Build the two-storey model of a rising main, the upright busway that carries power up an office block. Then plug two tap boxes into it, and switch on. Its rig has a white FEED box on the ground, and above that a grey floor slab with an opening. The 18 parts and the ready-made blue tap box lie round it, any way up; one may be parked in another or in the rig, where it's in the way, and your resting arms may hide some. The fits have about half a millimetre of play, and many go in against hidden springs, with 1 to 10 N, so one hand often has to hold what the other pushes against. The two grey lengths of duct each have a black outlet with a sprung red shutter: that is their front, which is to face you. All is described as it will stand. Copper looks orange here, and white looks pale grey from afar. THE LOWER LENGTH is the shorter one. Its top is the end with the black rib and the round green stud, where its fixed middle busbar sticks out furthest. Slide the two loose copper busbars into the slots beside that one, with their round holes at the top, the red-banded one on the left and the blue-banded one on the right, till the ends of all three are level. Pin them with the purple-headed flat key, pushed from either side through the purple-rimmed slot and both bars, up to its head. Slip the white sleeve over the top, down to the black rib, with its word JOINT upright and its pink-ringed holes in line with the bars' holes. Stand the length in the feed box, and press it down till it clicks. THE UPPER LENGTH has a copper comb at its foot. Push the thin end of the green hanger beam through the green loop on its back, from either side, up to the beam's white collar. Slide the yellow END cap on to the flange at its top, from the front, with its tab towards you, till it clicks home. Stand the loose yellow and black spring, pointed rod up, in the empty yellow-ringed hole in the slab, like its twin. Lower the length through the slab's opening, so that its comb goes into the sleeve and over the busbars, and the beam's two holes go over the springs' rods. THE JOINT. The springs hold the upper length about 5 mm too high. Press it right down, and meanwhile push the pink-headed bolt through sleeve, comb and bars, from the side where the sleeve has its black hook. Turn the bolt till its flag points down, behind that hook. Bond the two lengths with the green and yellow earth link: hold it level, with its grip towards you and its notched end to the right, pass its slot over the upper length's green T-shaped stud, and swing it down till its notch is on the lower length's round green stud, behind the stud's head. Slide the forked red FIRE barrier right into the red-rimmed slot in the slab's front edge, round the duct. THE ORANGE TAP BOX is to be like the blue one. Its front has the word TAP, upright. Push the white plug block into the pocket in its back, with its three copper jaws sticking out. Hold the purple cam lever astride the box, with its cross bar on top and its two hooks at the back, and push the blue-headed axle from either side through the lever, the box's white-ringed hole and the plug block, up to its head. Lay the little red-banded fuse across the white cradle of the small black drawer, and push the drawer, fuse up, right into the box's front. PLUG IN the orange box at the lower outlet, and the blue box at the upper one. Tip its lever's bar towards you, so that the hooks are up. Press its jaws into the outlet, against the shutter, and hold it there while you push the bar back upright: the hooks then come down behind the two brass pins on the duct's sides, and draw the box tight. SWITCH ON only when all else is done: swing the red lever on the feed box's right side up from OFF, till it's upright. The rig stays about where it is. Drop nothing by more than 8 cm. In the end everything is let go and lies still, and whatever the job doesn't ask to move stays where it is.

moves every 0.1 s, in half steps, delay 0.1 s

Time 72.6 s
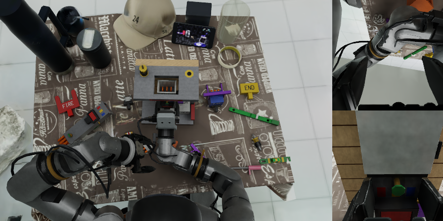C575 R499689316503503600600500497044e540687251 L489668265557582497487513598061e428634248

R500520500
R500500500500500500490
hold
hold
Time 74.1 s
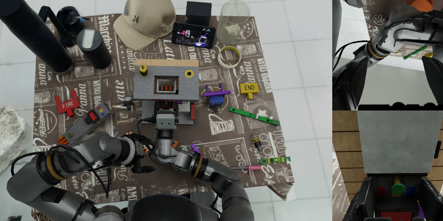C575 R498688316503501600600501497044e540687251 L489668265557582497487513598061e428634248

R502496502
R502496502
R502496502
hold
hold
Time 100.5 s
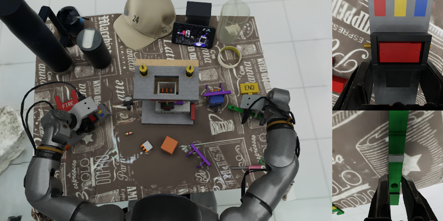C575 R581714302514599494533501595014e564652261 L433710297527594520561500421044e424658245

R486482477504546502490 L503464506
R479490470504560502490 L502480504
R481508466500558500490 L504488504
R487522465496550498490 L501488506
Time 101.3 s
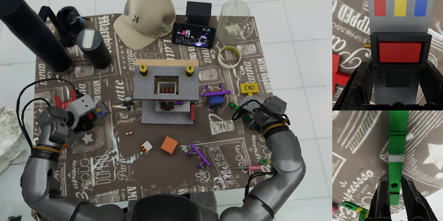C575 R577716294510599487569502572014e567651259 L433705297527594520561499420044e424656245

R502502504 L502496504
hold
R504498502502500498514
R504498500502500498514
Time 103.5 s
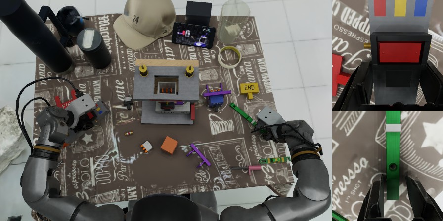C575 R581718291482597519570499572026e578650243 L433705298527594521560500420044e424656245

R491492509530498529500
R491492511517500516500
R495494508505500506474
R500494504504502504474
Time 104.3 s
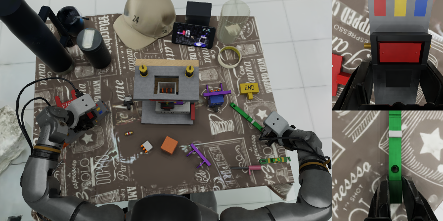C575 R580718292467589532569499573014e580652239 L433705298527594521560500420044e424656245

R502496502
R502498500
hold
hold
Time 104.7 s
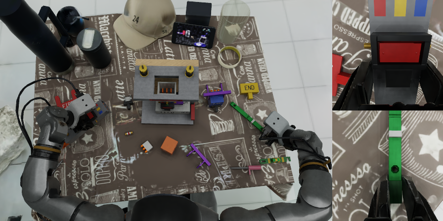C575 R580718292467588533569499572014e580652239 L433705298527594521560500420044e424656245

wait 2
R500478500 L509484513516508499490
R498458500 L520470526532516497490
R490442499504492496490 L548452526553528495490
R482440498508482495490 L570442524565534492490
R470426499513470487490 L593436512573540490490
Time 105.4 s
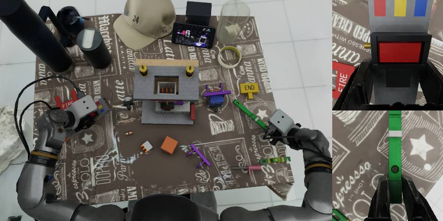C575 R581711292468588534569497572014e580647237 L435702301529590533554513417044e422655241

R458416502518460481490 L610432508577542489490
R440402503522450476490 L621434490581544487490
R426400502524444474490 L628434481586546485490
R413398503527440472490 L632442461588548486490
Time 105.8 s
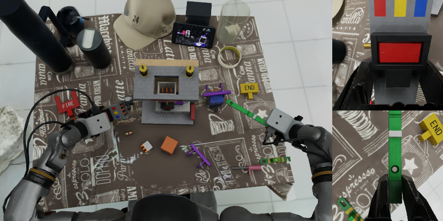C575 R576695292470588538553483583014e580637231 L450694300542569559536547419044e420650231

R407400504529440470490 L633450447592550486490e496536476
R403406504529440468490 L621470428587550488490e494572471
R403410504531440467490 L603480423585546489490
R401414505533438465490 L572490432573538496490
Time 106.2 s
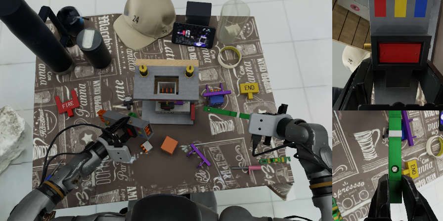C575 R557673293469585543511458590014e578631227 L473688291566524571522584450044e419655225

R399414507533438465490 L550514430552530497490
R393420507535436463490 L526520452528518498490
R395422509537438463490 L517514467514512497490
R395428511539438463490e477524604 L510508481502506496490
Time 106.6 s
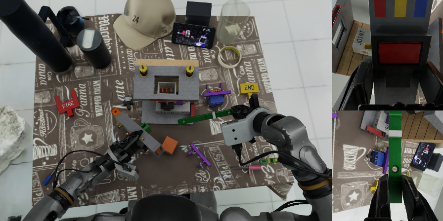C575 R537658294467582547466443575014e578632234 L481688283577502563516596477044e420665222

R392430513539438463490e458510609 L507504487
R392432515543438464490 L505502490
R390436515545436462490 L505500492496500496490
R386462516542434459490 L505500492496500496490
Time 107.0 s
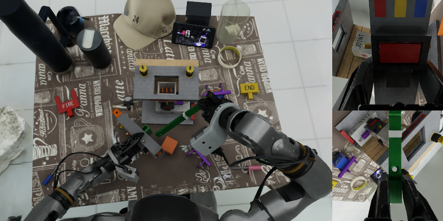C575 R515644294461576552429440536014e570633252 L481688282579501562515596478044e421666222

R382468518544430458490 L503500492
R382482518544428458490e408460544 L500502496
R386494516546428458490e407458530
R394518515546428458490
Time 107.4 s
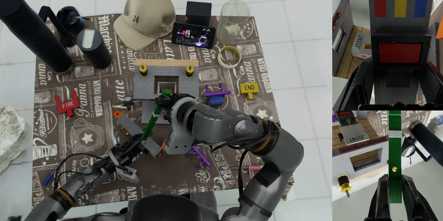C575 R493638295454572552412456483014e554628264 L482688281579501562517596477044e421666221

R402540514544426456490
R435550512539440463490
R461554509535450469490
R481538506524470480490
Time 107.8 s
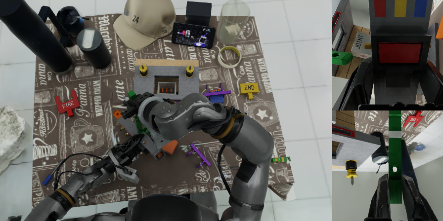C575 R477643296449571548421482442014e541626267 L482688281579501562517596477044e421666221

R486520501515482487490
R490504501508492497490
R492502499504496498490
R492500499
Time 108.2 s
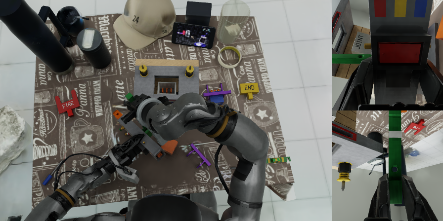C575 R476649297448571548428495431014e539628268 L482688281579501562517596477044e421666221

R492500497
R492498497
R492498497
R494498499
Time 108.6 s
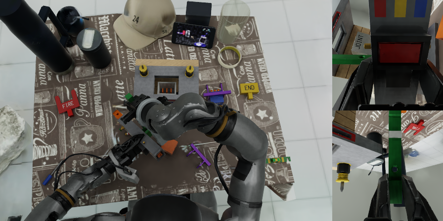C575 R475649297448571548429495430014e539628268 L482688281579501562517596477044e421666221

R496498500
hold
hold
hold
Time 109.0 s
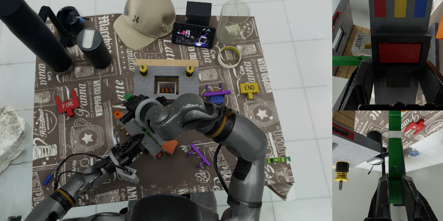C575 R475649297448571548429496430014e538628268 L482688281579501562517596477044e421666221

hold
R498506498
R498510496500498500490
R499514494
R500516496498498498490
R500510496
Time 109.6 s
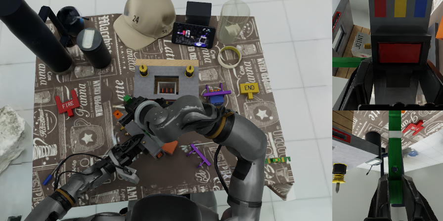C575 R474650296448570548429496429014e539628269 L482688281579501562517596477044e421666221

R502508500
R502508500
R502508500
R502506500
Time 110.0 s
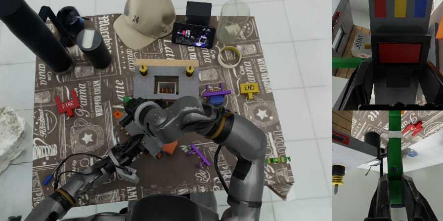C575 R474650295448571548430496429014e539629269 L482688281579501562517596477044e421666221

R502506500
R502504500
hold
hold
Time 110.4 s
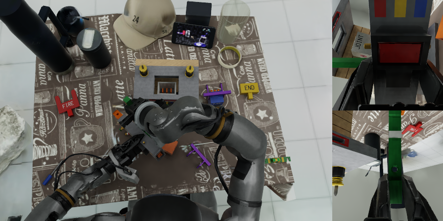C575 R474651295448571547430496429014e539629269 L482688281579501562517596477044e421666221

hold
R502504500
R502504500
R502504500
R502502500
R502502500
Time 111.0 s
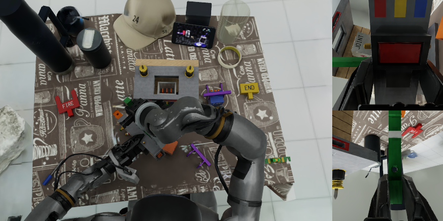C575 R474652295448571547430496429014e539630269 L482688281579501562517596477044e421666221

R504502500
R504508500500502502507
R504510498
R502512498
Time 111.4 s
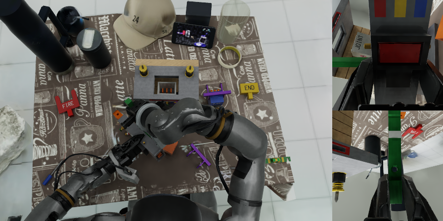C575 R475653295448571547430495429014e540631269 L482688280579501562517596477044e421666221

R502510498
R502510498
R504510498
R504510498
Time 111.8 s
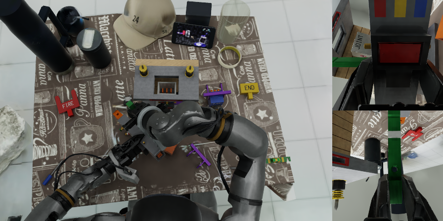C575 R475656294448571547429495429014e541633270 L482688280579501562517596477044e421666221

R502510498
R502510498
R502512498
R502510498
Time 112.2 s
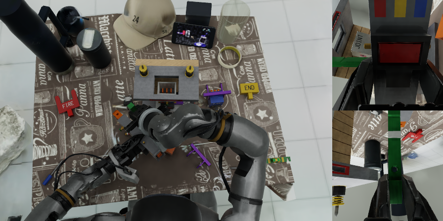C575 R476658294448571547429495429014e542634270 L482689281579501562517596477044e421666221

R502510498
R502510498
R504510498
R504512498
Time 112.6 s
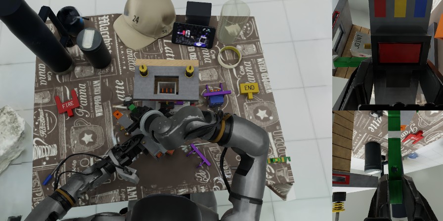C575 R476660293448571547429495430014e543636270 L482689281579502562517596477044e421666221

R504514498
R502514496 L500496500
R502514498
R502512498
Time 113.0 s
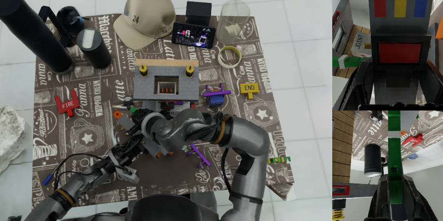C575 R476663293448571547429495430014e544638271 L482688281579501562517596477044e421666221

R504512498
R504510498
R502512498
R502510498
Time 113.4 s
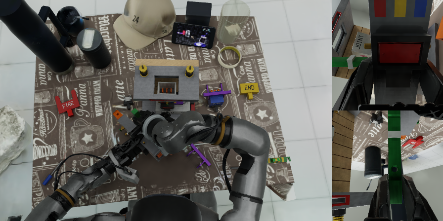C575 R477666292448571547429495430014e544640271 L482688280579501562517596477044e421666221

R502510498
R502512498
R502512498
R502512498
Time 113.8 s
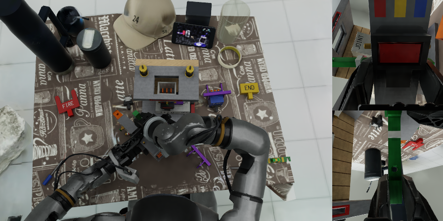C575 R477668292448571547429495430014e545642271 L482688280579501562517596477044e421665221

R504512498
R504512498
R502512498
R502512498502498498500
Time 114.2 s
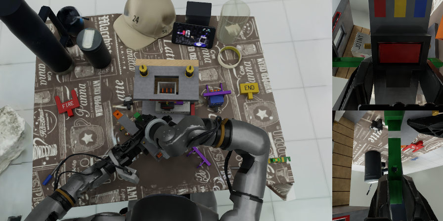C575 R478671291448571547429494430014e546644271 L482688280579501562517596477044e421665221

R502510498
R502512498
R504514498
R504512498
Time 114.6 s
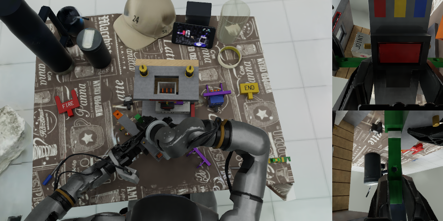C575 R478673290448572547429495429014e546645271 L482688280579501562517596477044e421665221

R502506498
hold
hold
hold
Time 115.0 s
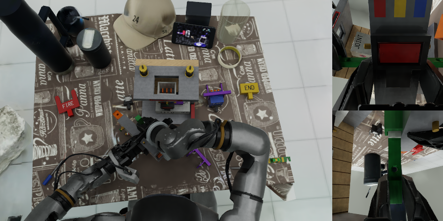C575 R478674290448571547430495429014e547646271 L482689280579501562517596477044e421665221

hold
R502502502502502500514
R502500502502502500509
R500496502
R498494502
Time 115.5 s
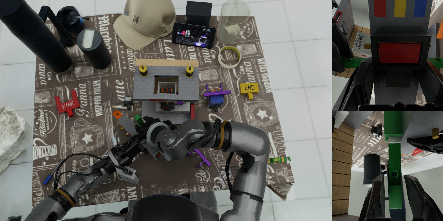C575 R478675290448571547430495429024e547647271 L482688281578500562517596477044e421665221

R506484495500502502525
R515474485500502502525
R528476476482512496513
R535482471466522493500
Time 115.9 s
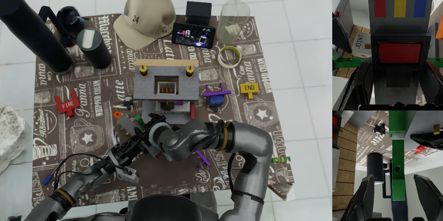C575 R481673289450571548428496431047e549645270 L482688281579501562517596477044e421665221

R559498465445536489500
R584514463433548488500
R608530457425556487500
R619538450421560489500e574480454
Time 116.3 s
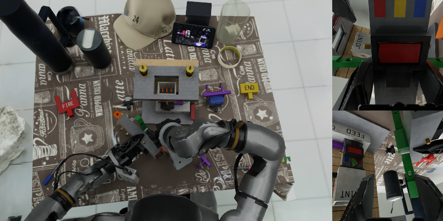C575 R493672285465587535413484453047e554641267 L482688281579501562517596477044e421665221

R621546446420560493500e579484441
R617548446422560497500
R613552448428562502500
R614550454433564504500
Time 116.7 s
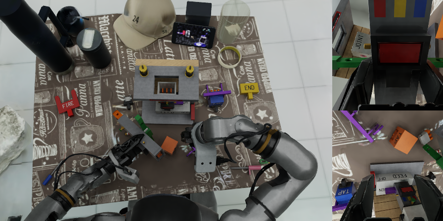C575 R517680278478598505402478501047e568639257 L482688281579501562517596477044e421665221

R614548460439566505500
R612546464443566507500
R611548466449570508500
R613548468453572506500
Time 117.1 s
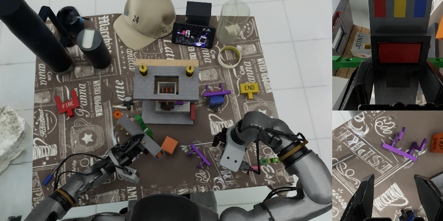C575 R539690271474594480413487548047e577641245 L482688281579501562517596477044e421665221

R615550470457578504500
R617552474461582505500
R617554476470588501500
R614554478474590496500
